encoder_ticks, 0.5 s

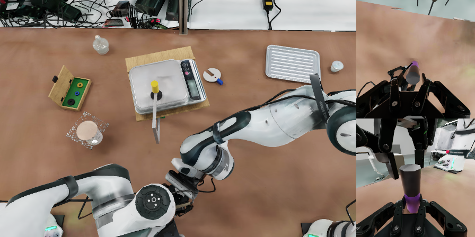R joints 17 51 48 -122 59 144 -145, 66 60 48, -75 53 -40, 58 81 -1, 41. L joints 7 -14 -91 -141 -21 139 103, 62 60 141, 0 1 -100, -17 99 1, 60. Camera 3 0 1023, 42 2 -91, 3 -100 -1
2236,2625,2597,657,2722,3686,393,41,2132,1884,1009,446,1807,3627,3224,60

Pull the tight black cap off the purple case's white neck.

2236,2623,2597,655,2722,3686,393,0,2210,1888,927,436,1799,3660,3232,59
